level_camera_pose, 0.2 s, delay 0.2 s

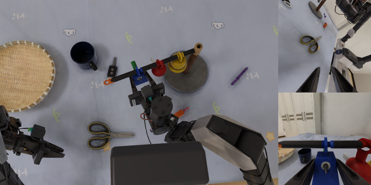R -1 816 249, -35 28 90, 93 -3 37, 44. L -260 892 11, 81 55 -22, 36 -75 -55, 26. Camera 1002, 0 97 23, 100 0 0
R500704312465528590593497537044 L435723253581555478536425445026

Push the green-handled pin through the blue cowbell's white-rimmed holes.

R500704313466528590593497536000
